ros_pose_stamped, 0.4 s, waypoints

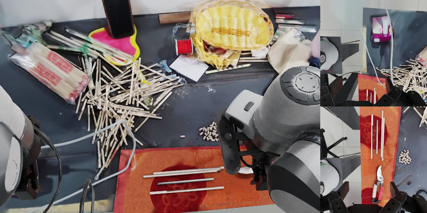R 247 -190 205, -3 1 -100, 100 1 -3, 88. L 256 254 273, 0 -1 -100, 100 0 0, 88. Camera 30 29 1027, 41 -3 -91, -8 -100 0
right_pose: {position: {x: 0.2470, y: -0.1896, z: 0.2050}, orientation: {x: -0.704, y: -0.710, z: 0.005, w: 0.015}}
right_gripper: {position: 0.0882}
left_pose: {position: {x: 0.2556, y: 0.2540, z: 0.2726}, orientation: {x: 0.706, y: 0.708, z: -0.003, w: 0.002}}
left_gripper: {position: 0.0884}

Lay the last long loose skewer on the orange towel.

right_pose: {position: {x: 0.2532, y: -0.2536, z: 0.2361}, orientation: {x: -0.707, y: -0.707, z: 0.000, w: -0.002}}
right_gripper: {position: 0.0884}
left_pose: {position: {x: 0.2555, y: 0.2540, z: 0.2726}, orientation: {x: 0.707, y: 0.708, z: -0.002, w: 0.002}}
